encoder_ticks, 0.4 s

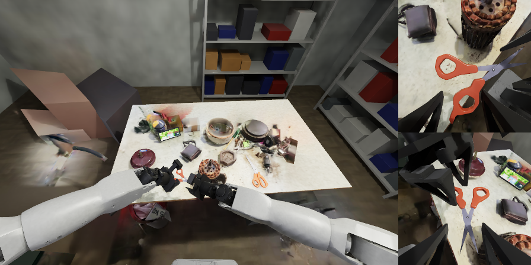R joints -28 -35 75 99 -26 -18 -2, 461 99 189, 45 72 -53, 89 -41 19, 50. L joints 31 59 -70 -105 52 36 0, 483 178 178, 35 -39 -85, -75 -67 -1, 55. Torso joints -30. Base. Camera 156 61 925, 65 0 -76, 1 -100 1
1729,1646,2902,3170,1747,1843,2029,50,2402,2715,1249,859,2640,2458,2046,55,-30,0,0,2048

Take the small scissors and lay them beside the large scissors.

1725,1667,2904,3140,1750,1847,2029,51,2402,2715,1249,859,2640,2458,2046,15,-30,0,0,2048
